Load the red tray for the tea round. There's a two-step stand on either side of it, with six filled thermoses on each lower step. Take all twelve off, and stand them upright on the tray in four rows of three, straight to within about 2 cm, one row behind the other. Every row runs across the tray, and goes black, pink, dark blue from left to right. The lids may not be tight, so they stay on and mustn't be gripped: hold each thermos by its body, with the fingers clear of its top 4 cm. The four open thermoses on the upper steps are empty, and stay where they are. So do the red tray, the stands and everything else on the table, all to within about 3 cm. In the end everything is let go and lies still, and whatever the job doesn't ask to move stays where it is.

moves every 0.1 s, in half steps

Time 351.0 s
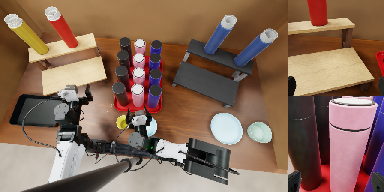C570 R495680297483518597598498517078 L422668323494516599600501506093

hold
hold
hold
hold
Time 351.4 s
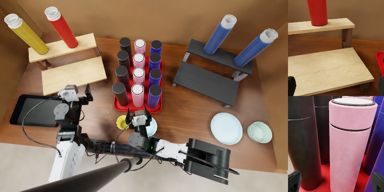C570 R495680297483518597598498517078 L422668323494516599600501506093

done
